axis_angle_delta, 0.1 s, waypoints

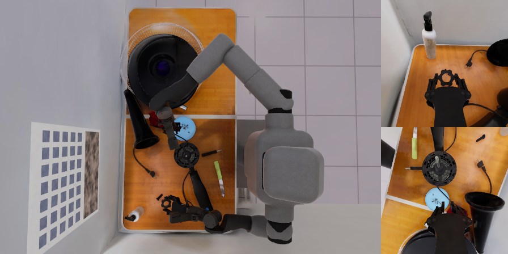R 407 -123 129, -11 37 -92, 95 32 1, 20. L 440 227 77, 85 -11 -52, -8 -99 8, 53. Camera 323 -89 1407, 0 -5 -100, -100 -2 0

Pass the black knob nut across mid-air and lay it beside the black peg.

right position: -1.4 -2.8 -4.5; rotation: -0.42 -0.31 0.85 27.9; gripper: 1.9
left position: 0.4 2.7 -2.8; rotation: 0.53 0.79 0.31 8.6; gripper: 1.2
